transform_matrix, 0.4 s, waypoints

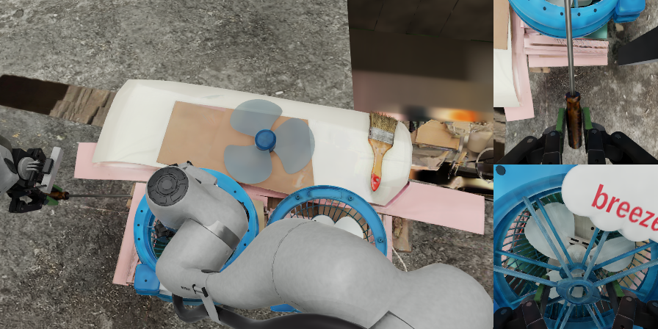R 377 148 163, 7 -2 -100, 44 -90 5, 66. L 383 431 284, 0 -30 -95, -100 0 0, 19. Camera 78 -7 1261, 39 5 -92, 12 -99 0
right matrix: 0.894 0.442 0.073 0.377 0.444 -0.896 -0.017 0.148 0.058 0.047 -0.997 0.163; gripper: 0.066
left matrix: 0.004 -1.000 0.003 0.383 -0.952 -0.004 -0.305 0.431 0.305 -0.002 -0.952 0.284; gripper: 0.019

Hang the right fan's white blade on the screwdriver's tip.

right matrix: 0.890 0.449 0.071 0.373 0.452 -0.892 -0.017 0.138 0.056 0.047 -0.997 0.228; gripper: 0.080
left gripper: 0.000
